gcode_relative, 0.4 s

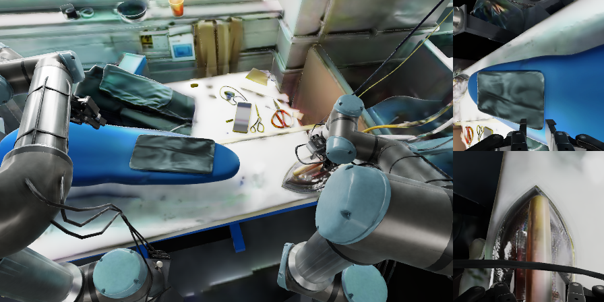R 432 -285 91, 0 0 -100, 88 47 0, 54. L 417 462 286, -1 -58 -82, 0 82 -58, 26. Camera -126 40 972, 56 2 -83, 5 -100 1

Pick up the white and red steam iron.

T1 G91 G1 X-0.2 Y0.1 Z-4.0 A0.0 B0.0 C0.0 S54.6
T2 G91 G1 X0.0 Y0.0 Z0.0 A0.0 B0.0 C0.0 S26.3
